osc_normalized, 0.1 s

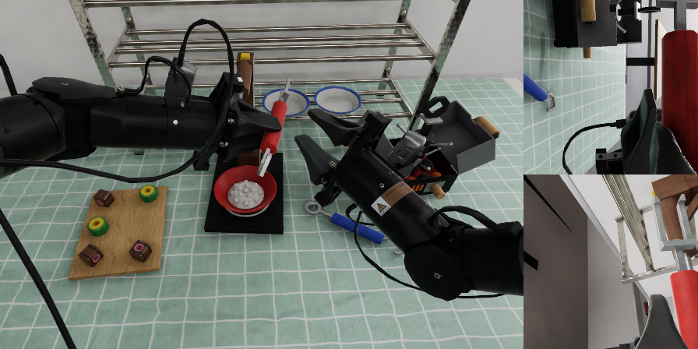R 346 -47 251, 82 55 14, -8 35 -94, 36. L 332 15 261, 30 -88 -36, -4 -39 92, 19. Camera 0 29 528, 69 -2 -72, -3 -100 -1

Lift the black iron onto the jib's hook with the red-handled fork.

[0.000, 0.000, 0.000, 0.000, 0.000, 0.000, 0.26, 0.006, -0.011, 0.011, -0.017, 0.029, 0.000, 1.00]
